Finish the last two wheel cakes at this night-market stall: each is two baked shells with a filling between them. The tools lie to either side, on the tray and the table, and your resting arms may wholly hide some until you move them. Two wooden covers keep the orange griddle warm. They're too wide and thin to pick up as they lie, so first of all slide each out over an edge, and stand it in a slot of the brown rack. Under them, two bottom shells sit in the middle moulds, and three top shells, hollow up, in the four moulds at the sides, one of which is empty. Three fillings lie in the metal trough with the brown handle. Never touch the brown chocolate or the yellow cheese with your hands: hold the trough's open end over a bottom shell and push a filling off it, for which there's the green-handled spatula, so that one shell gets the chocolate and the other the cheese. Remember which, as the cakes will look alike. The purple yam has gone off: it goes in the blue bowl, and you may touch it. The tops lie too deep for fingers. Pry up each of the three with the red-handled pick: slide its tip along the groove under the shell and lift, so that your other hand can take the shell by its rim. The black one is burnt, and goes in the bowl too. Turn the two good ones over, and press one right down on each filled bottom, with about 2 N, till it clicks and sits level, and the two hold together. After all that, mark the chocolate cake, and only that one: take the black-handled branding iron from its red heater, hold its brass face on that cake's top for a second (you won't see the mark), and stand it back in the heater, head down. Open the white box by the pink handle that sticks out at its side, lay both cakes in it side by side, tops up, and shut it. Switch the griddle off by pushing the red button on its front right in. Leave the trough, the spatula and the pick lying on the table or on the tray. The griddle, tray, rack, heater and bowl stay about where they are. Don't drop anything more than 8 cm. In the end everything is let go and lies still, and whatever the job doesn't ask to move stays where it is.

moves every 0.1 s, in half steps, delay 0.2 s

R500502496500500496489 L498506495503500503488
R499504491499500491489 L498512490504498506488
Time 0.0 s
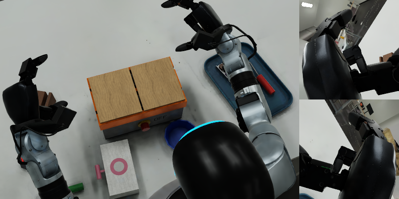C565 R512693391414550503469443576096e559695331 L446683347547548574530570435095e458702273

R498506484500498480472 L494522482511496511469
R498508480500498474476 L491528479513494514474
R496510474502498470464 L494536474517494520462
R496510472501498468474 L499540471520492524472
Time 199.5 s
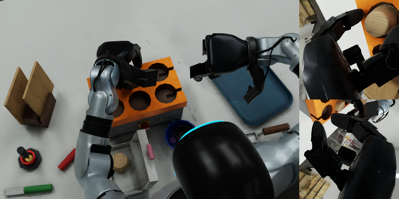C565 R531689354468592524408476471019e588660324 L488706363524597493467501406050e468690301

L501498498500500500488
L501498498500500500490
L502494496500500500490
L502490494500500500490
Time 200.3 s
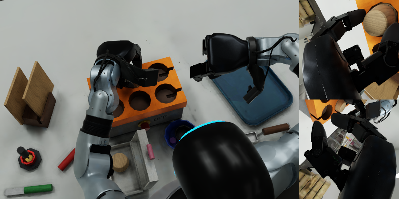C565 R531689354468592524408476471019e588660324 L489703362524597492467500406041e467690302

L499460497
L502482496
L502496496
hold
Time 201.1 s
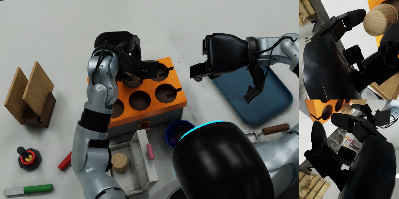C565 R531689354468592524408476471019e588660324 L488695362523597492467500405041e467686304

hold
L494502484
L486504466502500496490
L475506431505502493490
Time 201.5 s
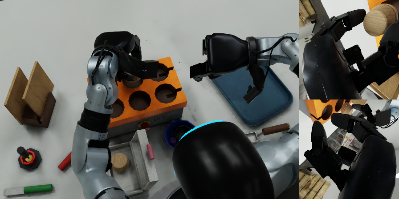C565 R531689354468592524408476471019e588660324 L488695362523597492467500406041e466687302

L467504404508504492490
L464498389510506496490
L467492388512508497490
L467494388511508500490
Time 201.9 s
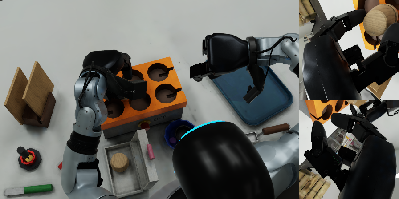C565 R531689354468592524408476471019e588660324 L482697349526596493468502405041e460693292

L467498388509510504490
L475514390508514506490
L483526391508516508490
L503546401505520509490
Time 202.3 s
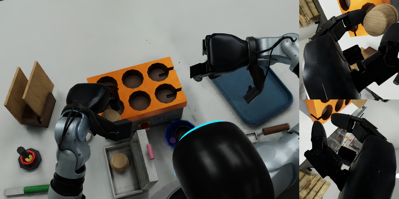C565 R531689354468592524408476471019e588660324 L475698329526596496464506407041e456699274

L518560410505522509490
L536576426503526508490
L544584436501526507490
L539572454501522509490
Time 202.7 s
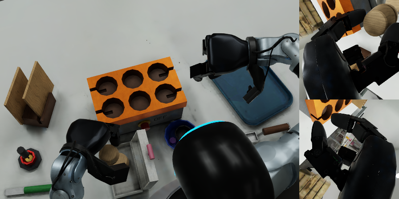C565 R531689354468592524408476471019e588660324 L476707311522597495454506412041e459703255

L531560463498516506490
L518536477497510503490
L511522485496504498490
L506512492
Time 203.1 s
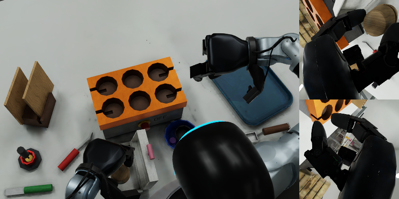C565 R531689354468592524408476471019e588660324 L482718304516598495443505418041e466704245

L506512492494500498490
L504512491493500497490
L506510492494500498490
L503508493
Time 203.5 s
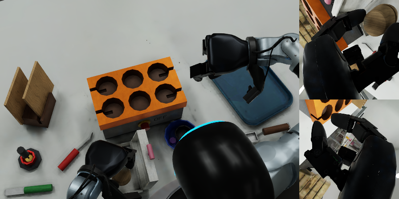C565 R531689354468592524408476471019e588660324 L482719303516599495442505419041e467704244

L502504494
hold
hold
hold
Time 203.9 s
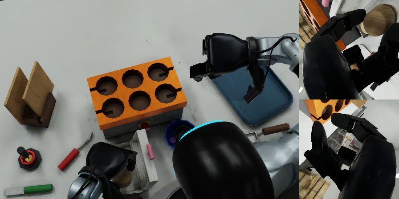C565 R531689354468592524408476471019e588660324 L483720302517598493442504418041e467704243

hold
L500504500
L500510500
L500524500
L500532500
L500526500
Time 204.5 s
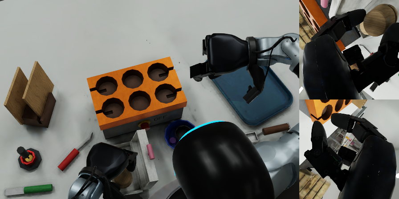C565 R531689354468592524408476471019e588660324 L483721302517598493442504418041e468704243

L500524500
L500522500
L501522498
L501514498
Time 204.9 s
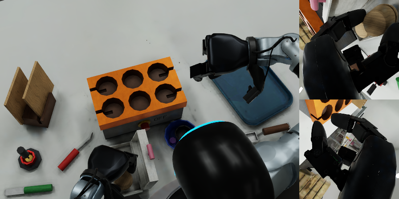C565 R531689354468592524408476471019e588660324 L483725302517598493442504418041e469705242

L500514500
L502514501
L502518501
L500512500
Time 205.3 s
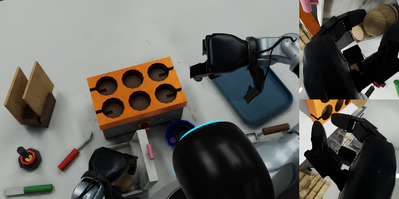C565 R531689354468592524408476471019e588660324 L483728302516598493442504418041e470705242

L501508498
L502506496
L500504496496500500514
L500504496
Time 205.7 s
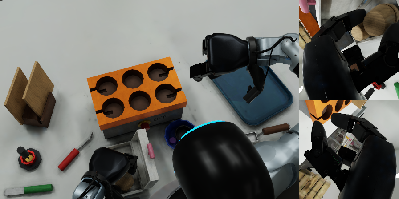C565 R531689354468592524408476471019e588660324 L483729303517598495442506419041e470705242

L500502496496500500512
L499500497497498501508
L500498500500498500507
L500498500500500500506
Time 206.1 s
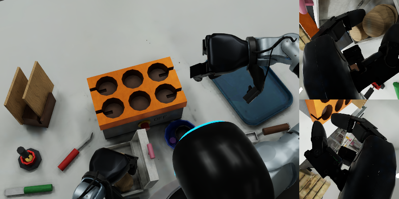C565 R531689354468592524408476471019e588660324 L483730302516598493442504418044e470705242

L502496501500500500506
L502496501500500500506
L502496501501500498506
L502498501501500498505
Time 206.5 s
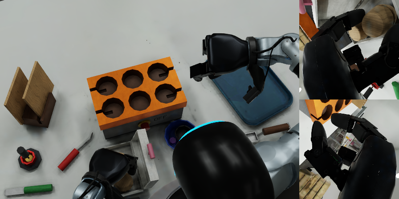C565 R531689354468592524408476471019e588660324 L483730302516598492443503418045e471705242

L502498501501500498505
L502486501501500498505
L500472500500500500505
L493448501498494490506
L486432503497488481506
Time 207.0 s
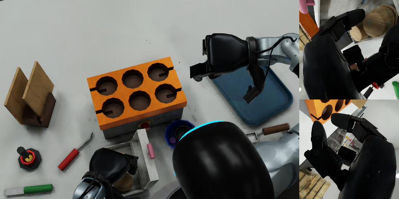C565 R531689354468592524408476471019e588660324 L483729302517598492443503418046e470705242

L480442502493476460507
L475456502490466446506
L477470508487460438507
L481474509485458437506
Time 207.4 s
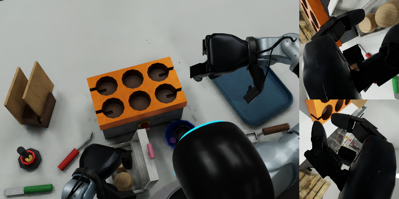C565 R531689354468592524408476471019e588660324 L481719302532595492451509413047e468704242

L495478513485458437506
L504480517485458437506
L519484523485458437506
L530482528487460438506
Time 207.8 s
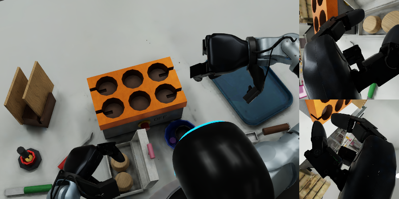C565 R531689354468592524408476471019e588660324 L479714304566575498479516403048e471706242

L545486532485460437505
L556488537484460439505
L550492530486468451505
L540496523488476467505
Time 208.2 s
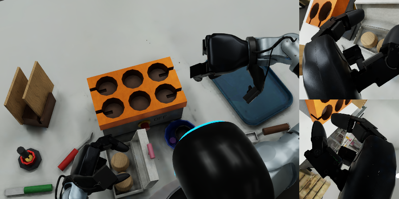C565 R531689354468592524408476471019e588660324 L485711310589544514510511401049e479709243

L521500511494488484505
L511502505496496494505
L504504502497500501505
L502504501499500502505
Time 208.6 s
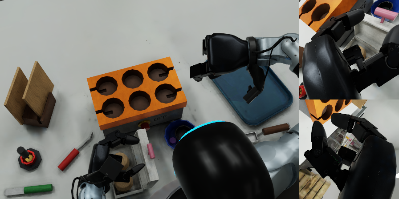C565 R531689354468592524408476471019e588660324 L492709313594525524524502403049e486712245

L502502501499500502505
L502502501501500503505
L502502501499500502505
L502500501499500502505
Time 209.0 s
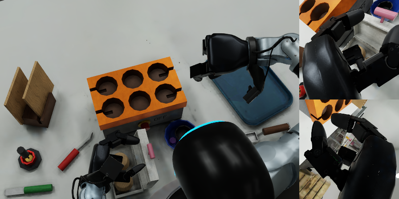C565 R531689354468592524408476471019e588660324 L492710313594525524524501403049e486712245

L500500500500500500505
L500500500500500500505
L500500500500500500505
L506502502500500500505
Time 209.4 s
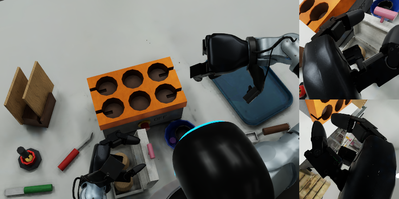C565 R531689354468592524408476471019e588660324 L492710314594526524524501403049e486712245

L512504503500498500505
L519506506
L522506505
L522504505
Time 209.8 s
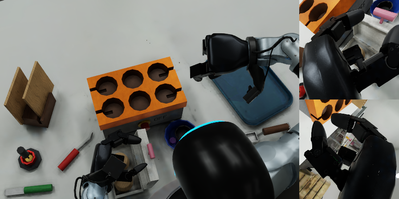C565 R531689354468592524408476471019e588660324 L493710314593526524525501403049e487712245

L516502503503500499500
L516502504503500499496
L516504504
L516506503
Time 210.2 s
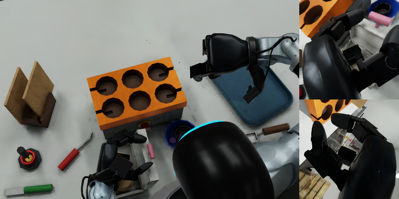C565 R531689354468592524408476471019e588660324 L496711315593526525525502403049e489712245

L514506502
L510504502498500499474
L506504500498500499474
L503502499498500499482
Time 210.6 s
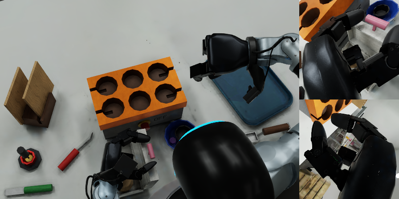C565 R531689354468592524408476471019e588660324 L498711315593526525525502403046e490712245

L503502499500500500490
L503502499500500500490
L503502499500500500490
hold
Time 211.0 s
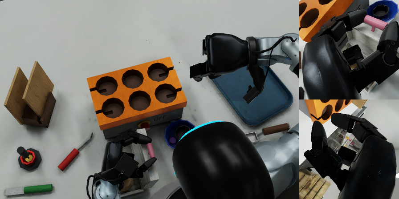C565 R531689354468592524408476471019e588660324 L499712316593526525525502403036e490712245

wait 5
L494498500
L488496497
L473488493
L459484489
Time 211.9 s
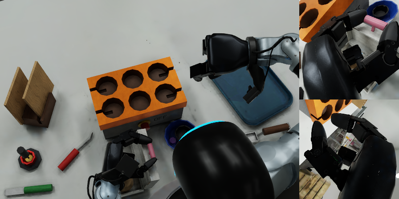C565 R531689354468592524408476471019e588660324 L499712315593526525525502403036e490712244

L447484486
L441488486
L439496485498500506490
L439504485495500511490
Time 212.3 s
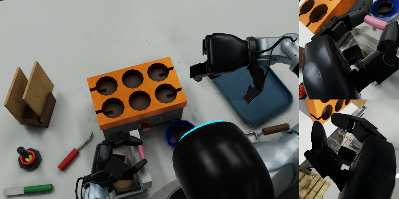C565 R531689354468592524408476471019e588660324 L492710314593527525525502403036e487712245

L441512486493500521490
L441520486494498526490
L445528487492498529490
L446534488491498531490
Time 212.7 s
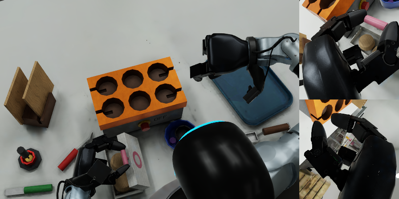C565 R531689354468592524408476471019e588660324 L482711311590536524524502403036e481711244

L451540488490498533490
L456542490491498531490
L468530493495498522490
L476526494497498518490
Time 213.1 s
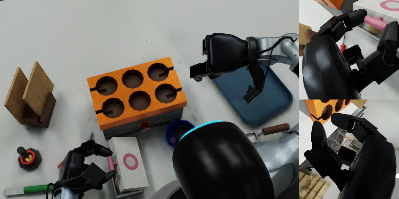C565 R531689354468592524408476471019e588660324 L474717309582553521524502403036e477709242

L480526496497498518490
L482526497497498518490
L486520498496498516490
L487512499498498510490
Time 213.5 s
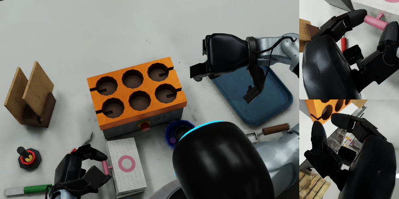C565 R531689354468592524408476471019e588660324 L471723308576562520524501403036e477708241

L489510500499500508490
L490512498499498508490
L492514499498498510490
L492514499497498512490
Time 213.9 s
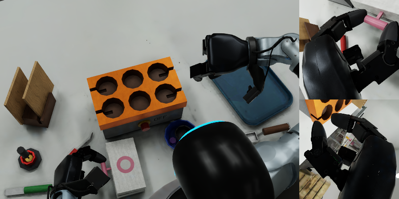C565 R531689354468592524408476471019e588660324 L470726308573566519524501403036e477708241

L493512501498500510490
L493506501
L494500500
L492498499499498502522
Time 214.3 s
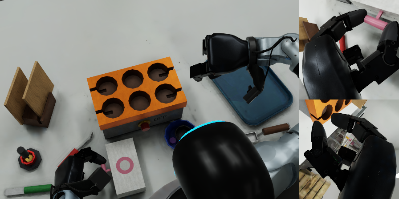C565 R531689354468592524408476471019e588660324 L470728308569570518524501403036e477708241

L492498499499498502522
L492498499499498502515
L493498501502498501511
L496498500502498501509
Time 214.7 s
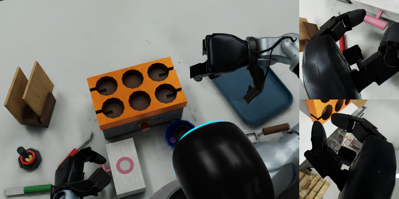C565 R531689354468592524408476471019e588660324 L470728307569571517524501403042e477708241

L497498501502500501507
L501498503502500501506
L501498503502500501506
L501498503500500500506
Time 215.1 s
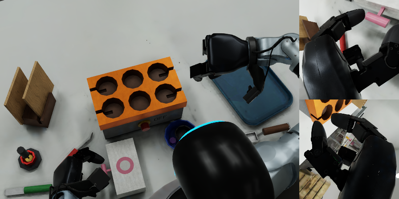C565 R531689354468592524408476471019e588660324 L469728307568571518525501403046e477708241

L502498501501500498505
L502498501501500498505
L502500501500500500505
L500500500500500500505
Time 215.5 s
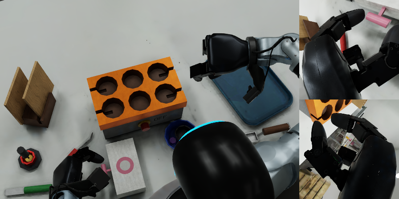C565 R531689354468592524408476471019e588660324 L469728308568571518525501403047e477708241

R492504492502498494512 L479478493500500500505
R487510486502496490512 L458454487500500500505
R473520471505494483530 L465460492501500498505
R462528462507492479528 L482478497501500498505
R453534452509488478540 L496494498501500498505
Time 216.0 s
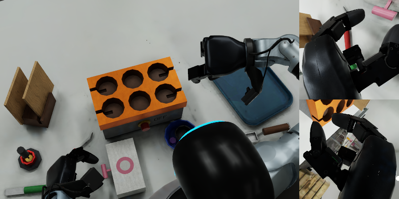C565 R530690353472593525407480470026e588660324 L465724306567572518524501403047e474707241

R452538449513484479535 L496498498501500498505
R446546443521480485540 L498498499501498498505
R438554435527474492537 L498498499501498498505
R429562431530472506530 L498500499500498500505
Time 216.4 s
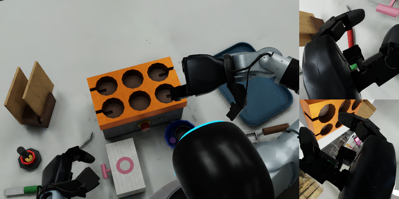C565 R522696344481594528408493461058e586663327 L464723306568571518524501403047e473706241

R425568431532474518521 L498500499500500500505
R421572436530478528514 L498500499500500500505
R416572441527480533510 L500500500500500500505
R417572445524484536507 L500500500500500500505
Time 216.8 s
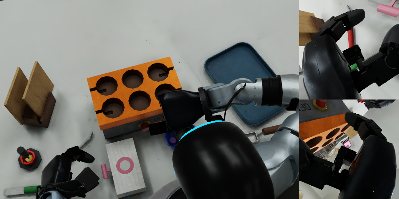C565 R509708331471588537416495446085e580673331 L463723306568571518525501403047e473706241

R420576449521486537506 L500500500500500500505
R436562460517490531505 L500500500500500500505
R452548469516490524505e465564470 L500500500500500500505
R475524481512494514500 L500500500500500500505
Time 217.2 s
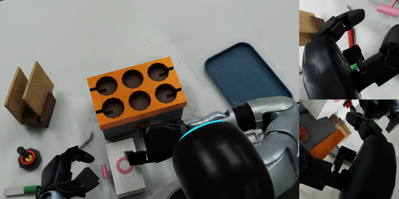C565 R494721321450576541424483438089e570691330 L463723306568571518525502403047e473706241

R488508488508494508500 L500502500498500499505
R496496494505496504500 L500500500498500499505
R496494490 L500500500500500500505
R497492488 L500500500500500500505
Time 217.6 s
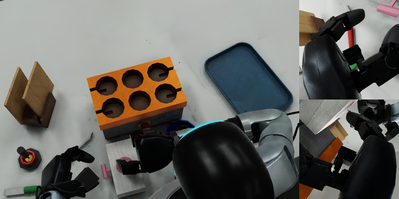C565 R490726319444570544426481436089e567698327 L463723306568571518525501403047e473706241

R497494488 L500500500500500500505
R497494488 L500500500500500500505
R499496491 L500500500500500500505
R500498494 L500500500500500500505
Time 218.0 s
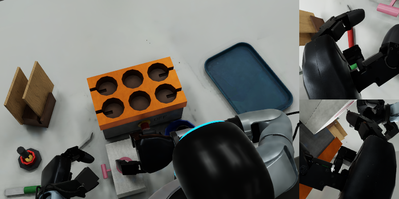C565 R489726319443569544426481435089e567698327 L463723306568571518525501403047e473706241

R500502496 L500500500500500500505
L500500500500500500505
L500500500500500500505
L500500500500500500505
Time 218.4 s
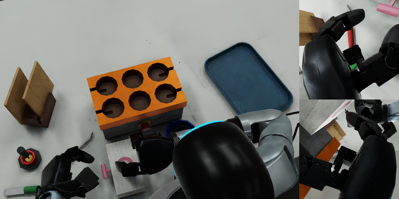C565 R489725317442569543427480434089e567698327 L463723306568571518525501403047e473706241

L500500500500500500505
L500500500500500500505
R498498510 L500500500500500500505
R495496517 L500500500500500500505
R491496527 L500500500500500500505
R489494532 L500500500500500500505
R492494525 L500500500500500500505
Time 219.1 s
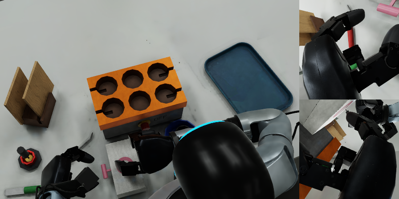C565 R489726319442569544427481434089e566698327 L463723306568571518525501403047e473706241

R493494521 L500500500500500500505
R492494518 L500500500500500500505
R493496521 L500500500500500500505
R493494523 L500500500500500500505
